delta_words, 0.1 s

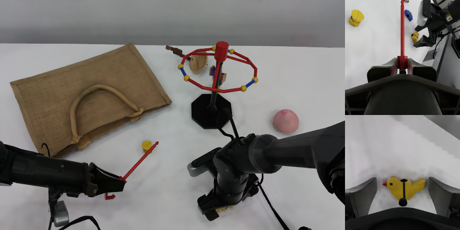R 111 681 186, 5 99 -9, -87 0 -49, 80. L -134 591 206, 83 56 2, 47 -67 -58, 17. Camera 698, -2 84 54, 100 2 0

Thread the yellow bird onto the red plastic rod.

R right 1 down 2 near 2 tipaway 0 open 2 L right 0 close 17
